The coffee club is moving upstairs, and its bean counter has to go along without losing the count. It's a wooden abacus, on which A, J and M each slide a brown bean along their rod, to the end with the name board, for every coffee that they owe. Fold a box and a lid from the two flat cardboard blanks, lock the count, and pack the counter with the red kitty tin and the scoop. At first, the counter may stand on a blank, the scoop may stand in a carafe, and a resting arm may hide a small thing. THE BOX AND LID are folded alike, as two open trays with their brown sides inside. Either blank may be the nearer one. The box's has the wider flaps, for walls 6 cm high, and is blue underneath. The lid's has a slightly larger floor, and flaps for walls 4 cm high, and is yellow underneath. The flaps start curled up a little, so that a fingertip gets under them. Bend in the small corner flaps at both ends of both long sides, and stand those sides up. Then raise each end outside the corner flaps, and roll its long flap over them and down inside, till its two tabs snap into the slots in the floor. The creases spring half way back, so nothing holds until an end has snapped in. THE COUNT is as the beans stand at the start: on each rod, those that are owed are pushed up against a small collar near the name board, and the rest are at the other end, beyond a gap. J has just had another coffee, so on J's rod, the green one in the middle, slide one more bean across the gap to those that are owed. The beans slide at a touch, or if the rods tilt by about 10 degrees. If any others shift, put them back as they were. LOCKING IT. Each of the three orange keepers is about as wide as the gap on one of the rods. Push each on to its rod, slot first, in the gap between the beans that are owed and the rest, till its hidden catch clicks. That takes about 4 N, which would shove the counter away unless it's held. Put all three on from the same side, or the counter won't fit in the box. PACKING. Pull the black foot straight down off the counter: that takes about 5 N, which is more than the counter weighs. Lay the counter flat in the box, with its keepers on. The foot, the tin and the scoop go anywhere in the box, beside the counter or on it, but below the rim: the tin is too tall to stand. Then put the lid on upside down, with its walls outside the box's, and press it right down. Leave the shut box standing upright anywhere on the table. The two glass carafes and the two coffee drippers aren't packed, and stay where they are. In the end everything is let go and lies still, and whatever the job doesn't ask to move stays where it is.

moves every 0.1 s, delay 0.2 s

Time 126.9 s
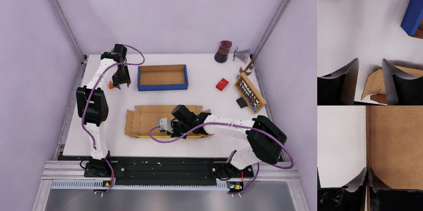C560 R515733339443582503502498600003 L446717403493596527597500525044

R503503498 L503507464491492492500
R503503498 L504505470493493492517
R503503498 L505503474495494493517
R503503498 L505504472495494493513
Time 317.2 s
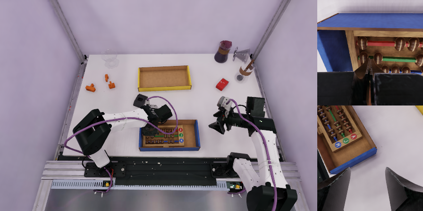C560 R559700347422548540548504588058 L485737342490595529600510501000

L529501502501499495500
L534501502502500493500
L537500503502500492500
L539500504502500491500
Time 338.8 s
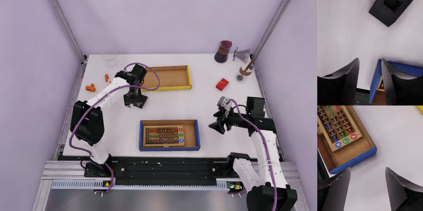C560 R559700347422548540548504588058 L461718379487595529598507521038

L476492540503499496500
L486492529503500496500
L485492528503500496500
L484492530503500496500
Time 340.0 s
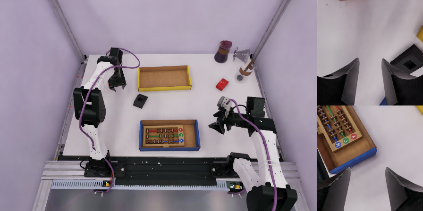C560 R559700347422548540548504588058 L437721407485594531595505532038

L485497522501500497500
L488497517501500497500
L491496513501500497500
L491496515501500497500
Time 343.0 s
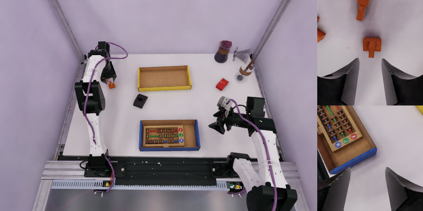C560 R559700347422548540548504588058 L423727423484594530593505537038

L501492502
L501493501
L501493501
L501493501
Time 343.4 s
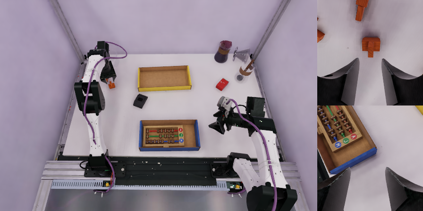C560 R559700347422548540548504588058 L423727423485594531593503537038

L501494501
L501494501
L511478489500503499500
L522462478500506499500
L531462468500507499496
L538463462501507500500
L543471459502507500500
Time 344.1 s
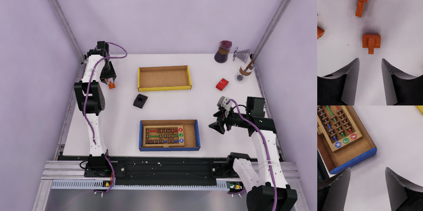C560 R559700347422548540548504588058 L424725421486595529593503536037

L533482472502505500500
L529490475502503500495
L528494477503502500495
L532495470502502500500
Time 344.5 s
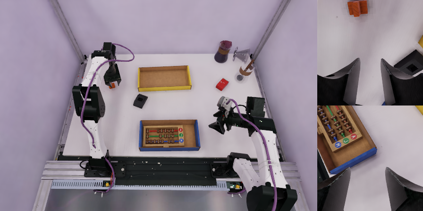C560 R559700347422548540548504588058 L436718409489595529596503527033

L528489477504502500500
L530485479506502500495
L528487478506501500495
L530492470504501501500
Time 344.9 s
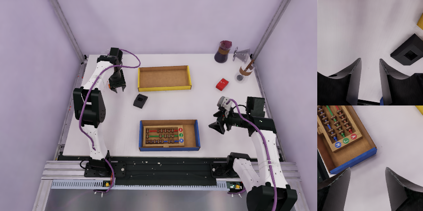C560 R559700347422548540548504588058 L444718400491596527597502523029

L525493476503501501500
L527492476504501501495
L526493475504500501495
L529495468503501501500
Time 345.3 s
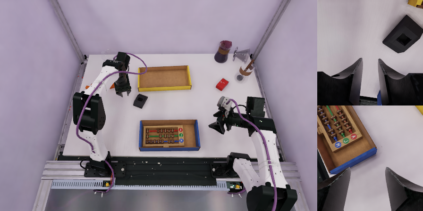C560 R559700347422548540548504588058 L452718392493596528598502520024

L524493475503501501500
L525493475504501501495
L524494474503500501495
L527497466
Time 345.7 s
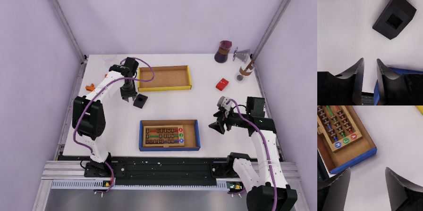C560 R559700347422548540548504588058 L461717384494596528599501516020

L523495473502500501500
L522495471502500501495
L521496469502500502495
L523498463501500502500
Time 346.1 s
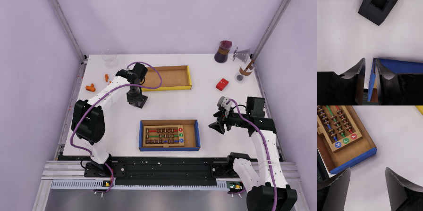C560 R559700347422548540548504588058 L470717376495596529599501513015

L520497468
L519497469501500502500
L518498469501499502500
L522499463500500503500
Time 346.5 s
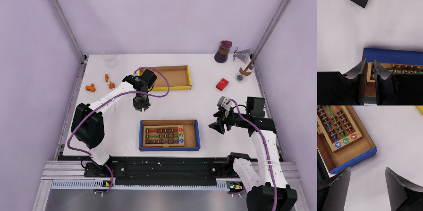C560 R559700347422548540548504588058 L478716368497596529600500510012

L517498468
L517497468500500502494
L516497468501499503494
L519497466501499503500
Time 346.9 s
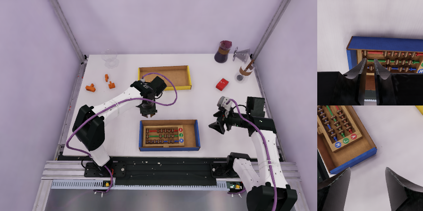C560 R559700347422548540548504588058 L486717359498596528600501506009

L517497469
L512500476501500502496
L508503483
L507505485502500502500
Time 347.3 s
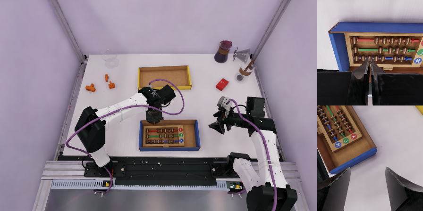C560 R559700347422548540548504588058 L493717350498596527600501503000

L507507485502501503500
L506509486502501503500
L503510489502500503500
L502510491501500503500
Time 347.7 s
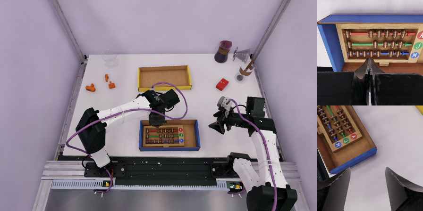C560 R559700347422548540548504588058 L497717346499596528600500502000

L502510492501500503500
L503510493501500503500
L503511492501500503500
L501510493501500503500
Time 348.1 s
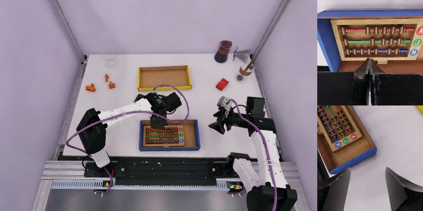C560 R559700347422548540548504588058 L498718344500596528600500501000

L499509495502500503500
L498508497502499503500
L497507498502499504500
L497506498502499504500
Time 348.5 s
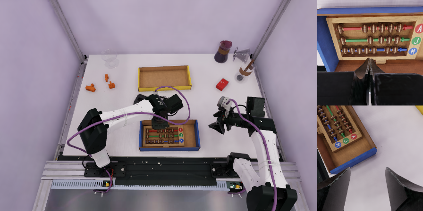C560 R559700347422548540548504588058 L499719343500596528600500500000

L497506498501500504500
L497506498501500503500
L497505498501500503500
L497505498502500503500
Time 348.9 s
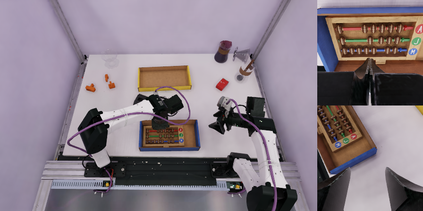C560 R559700347422548540548504588058 L499719343499596528600500501000

L497505498502500503500
L497505498502500503500
L497505498502500503500
L497505498502500503500
L497505498501500503500
L497503499
L498502500
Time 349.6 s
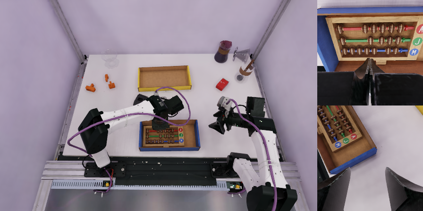C560 R559700347422548540548504588058 L499720342498596529600502500000

L498502500
L498502500
L498502500
L498502500
L498502500
L498501499
L499501499
hold
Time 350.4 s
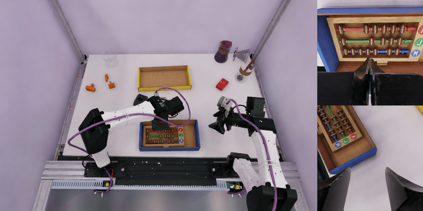C560 R559700347422548540548504588058 L499720342497596529600503501000

hold
L498508500
L498515500
L498521500
L500522502
L503521504
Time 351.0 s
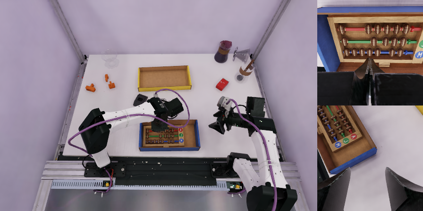C560 R559700347422548540548504588058 L497724341495596528600505501000

L504520505502499497500
L505513505502499497500
L506511505502500497500
L506510505502500497500
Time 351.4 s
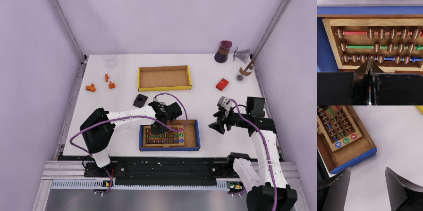C560 R559700347422548540548504588058 L496731341495596528600505501000

L504511505
L503508504
L503507504
L504506504
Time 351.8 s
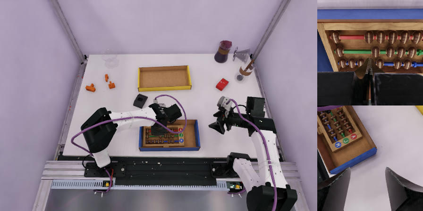C560 R559700347422548540548504588058 L497734341495596528600504501000

L502508503
L502509503
L502507503
L503504503
